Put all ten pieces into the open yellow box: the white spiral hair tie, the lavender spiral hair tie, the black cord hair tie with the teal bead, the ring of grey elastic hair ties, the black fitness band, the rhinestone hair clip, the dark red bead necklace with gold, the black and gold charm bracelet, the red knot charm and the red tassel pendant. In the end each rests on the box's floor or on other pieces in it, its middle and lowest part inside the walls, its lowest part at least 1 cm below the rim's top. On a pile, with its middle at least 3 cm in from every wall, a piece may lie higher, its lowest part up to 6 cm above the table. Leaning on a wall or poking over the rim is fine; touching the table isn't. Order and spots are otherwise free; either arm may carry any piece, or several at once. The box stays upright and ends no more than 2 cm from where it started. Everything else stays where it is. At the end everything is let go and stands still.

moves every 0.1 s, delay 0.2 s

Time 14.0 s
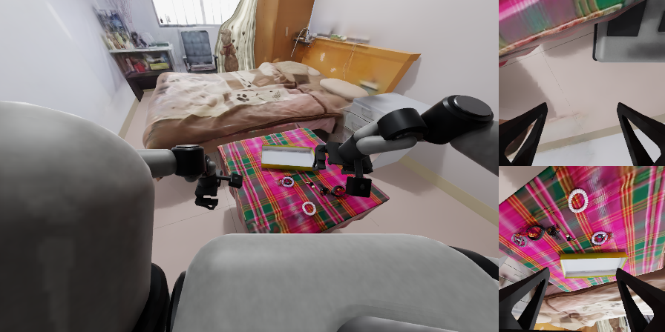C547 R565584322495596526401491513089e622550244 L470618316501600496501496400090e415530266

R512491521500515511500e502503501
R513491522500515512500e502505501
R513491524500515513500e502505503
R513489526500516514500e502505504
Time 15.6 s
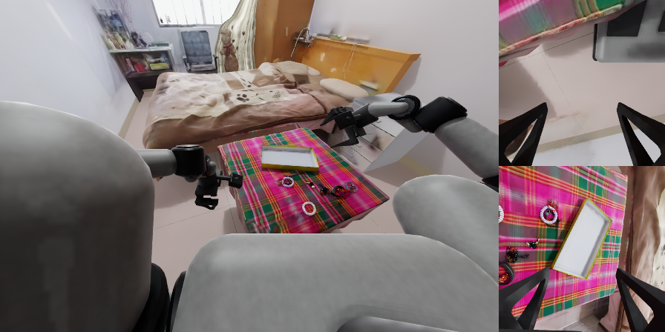C547 R572578359448580530472450582089e621556258 L470618316501600496500496400090e415530266

R468501518493506510500e491498523
R464503515493505508500e490496523
R462505511492503505500e489494524
R459506507492502503500e488493524
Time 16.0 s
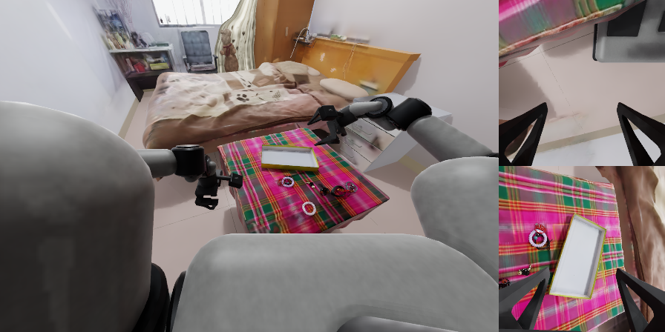C547 R562582365440576525485458590089e619555265 L470618316501600496500496400090e415530266

R459507504492502501500e487491523
R459510499493501499500e487489522
R461512496493500496500e486487521
R464514492493500494500e485485521
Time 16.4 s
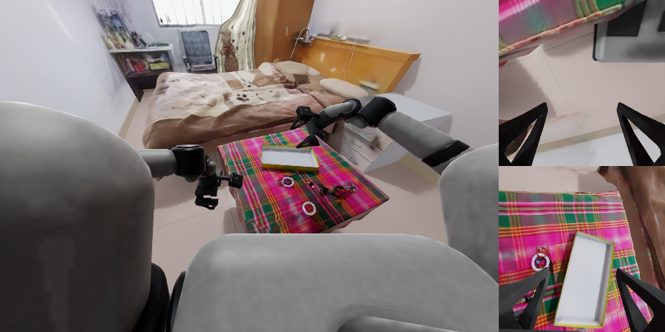C547 R544588365440578515489473596089e613551275 L470618316501600496500496400090e415530266

R467514490494499493500e485484519
R473516488495499491500e485483517
R479517487496499489500e485483516
R484517486497499488500e485483514
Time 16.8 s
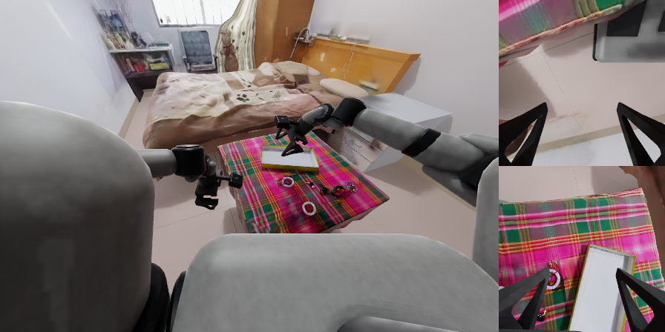C547 R532597359449586504486487598089e608544282 L470618316501600496500496400090e415530266

R489517487498499487500e485482512
R495517487499499486500e485483511
R500515489500499486500e486483509
R504514490501500487500e487484507
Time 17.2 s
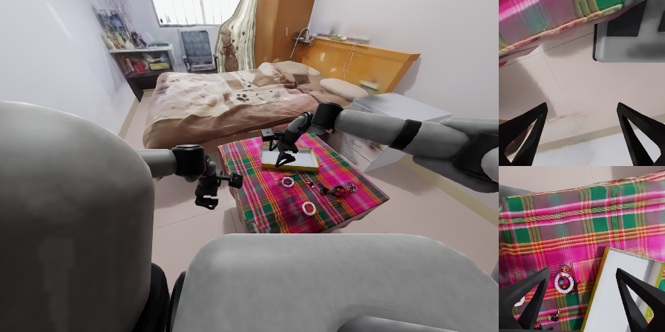C547 R528604352464593498483495598089e603538287 L470618316501600496500496400090e415530266

R508513492501500487500e488485506
R509511493501499488500e489487505
R510509496502499489500e490488504
R510507497503500490500e491489503
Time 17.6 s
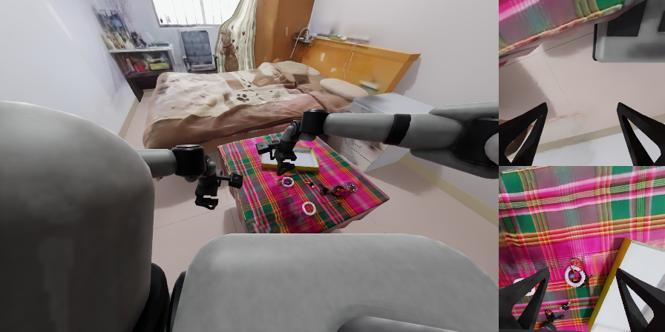C547 R532612347485599497482501598089e598531290 L470618316501600496500496400090e415530266

R510506498502500492500e492491502
R507504499502500494500e494494502
R506503500502500495500e495496502
R502502500501499497500e497498501
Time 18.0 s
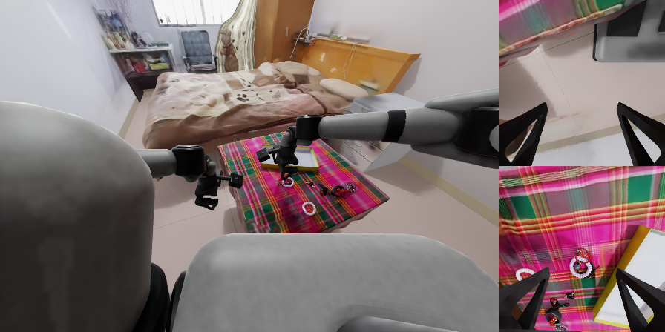C547 R536614345497600499482501598089e595527291 L470618316501600496500496400090e415530266

Re498500501
hold
hold
R499502500
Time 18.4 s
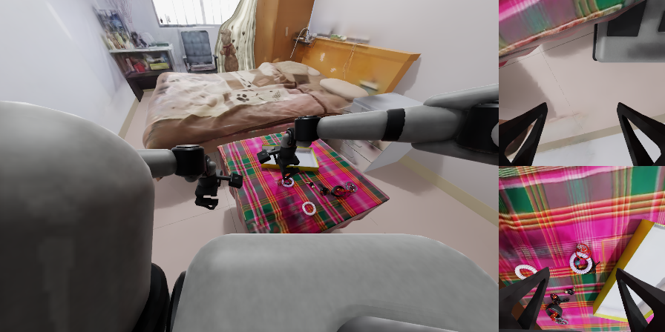C547 R537614345499600500482500598089e594526291 L470618316501600496500496400090e415530266

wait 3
R501516500500502500473
R502531500500504500473
R502530497499504500485
R501532494498504500492
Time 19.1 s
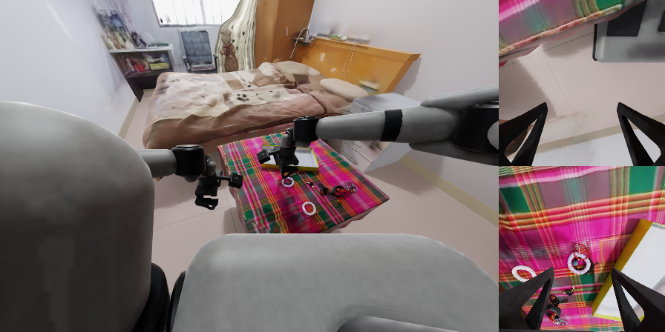C547 R537618346500600501484499599060e593528292 L470618316501600496500496400090e415530266

R501533499500504500492
R500527499500503501495
R498520497
R499516500
